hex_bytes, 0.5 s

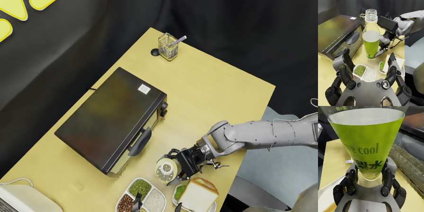R 11 621 45, -87 21 -45, -46 0 89, 69. L -1 532 -25, 21 24 95, 98 0 -21, 100. Camera 765, 0 90 43, 100 0 0

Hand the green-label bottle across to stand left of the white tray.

80080080080080080078F8077FA9EC8008127FD4D3
